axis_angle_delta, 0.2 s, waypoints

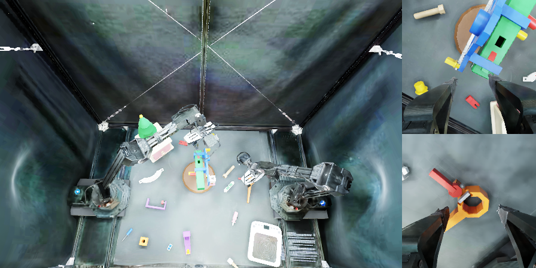R 103 -277 34, 0 0 -100, 56 -83 0, 63. L 219 1 224, -30 -14 -94, -59 81 7, 39. Camera -217 19 1256, 44 -1 -90, 1 -100 2

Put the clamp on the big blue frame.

right position: 0.0 0.0 -1.0; rotation: -0.79 0.07 0.61 0.5; gripper: 6.3
left position: 0.0 0.0 0.0; rotation: 0.87 -0.28 0.41 0.1; gripper: 4.0
